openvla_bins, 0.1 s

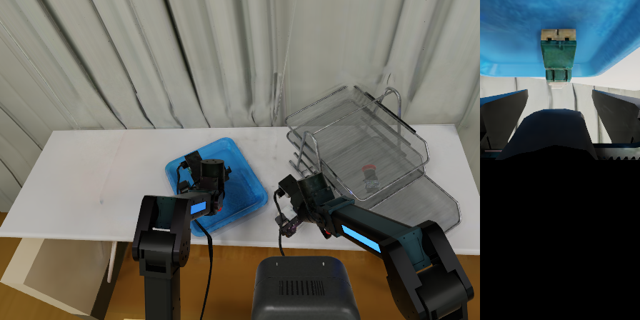R 152 140 949, -22 12 97, -79 56 -25, 82. L -125 53 1076, -31 -21 93, -87 45 -19, 74. Camera 956, -14 -59 -80

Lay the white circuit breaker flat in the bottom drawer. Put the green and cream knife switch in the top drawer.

128 129 128 128 128 128 251 128 128 128 128 128 128 227
